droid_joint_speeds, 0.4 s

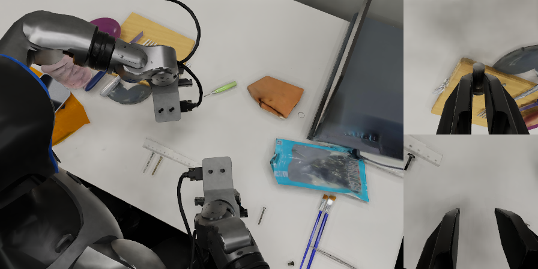R joints -31 -81 51 -43 79 38 -31, 202 -155 54, 46 19 -87, 62 -77 15, 32. L joints -94 38 -98 9 6 21 -69, 311 83 54, 11 19 -97, -70 71 6, 9. Camera 68 -202 756, 28 21 -94, 60 -80 0

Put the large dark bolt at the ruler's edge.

[0.14, -0.32, 0.06, 0.11, -0.62, -0.27, 0.65, 0.51, -0.03, -0.15, -0.06, -0.19, 0.09, 0.22, -0.04, 0.98]
